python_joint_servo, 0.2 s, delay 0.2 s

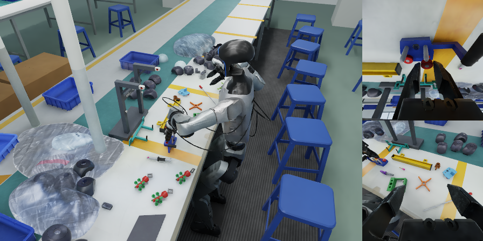R joints 29 -38 -70 -46 34 69 67, 160 -283 176, 74 32 -60, 35 -93 -6, 82. L joints -81 59 -89 -11 34 -22 -63, 285 111 44, 27 2 -96, -2 100 1, 22. Camera -34 966 893, 22 -75 -63, -96 -28 0
right.servo_j([0.498, -0.670, -1.215, -0.811, 0.595, 1.206, 1.175])
right.gripper.move(0.082)
left.servo_j([-1.412, 1.025, -1.546, -0.185, 0.585, -0.377, -1.097])
left.gripper.move(0.022)

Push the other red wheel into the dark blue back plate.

left.servo_j([-1.414, 1.029, -1.542, -0.188, 0.583, -0.378, -1.094])
left.gripper.move(0.000)
